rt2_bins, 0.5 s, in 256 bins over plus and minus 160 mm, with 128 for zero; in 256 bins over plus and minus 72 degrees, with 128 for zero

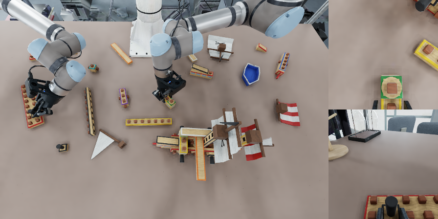R 492 -538 42, 35 -77 -53, -91 -41 0, 31. L 432 73 34, 17 13 -98, 61 -79 0, 43. Camera 803 7 704, -42 7 -91, 6 100 5

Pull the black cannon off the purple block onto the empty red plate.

0 128 128 128 128 128 128 124 128 128 127 128 128 128 247
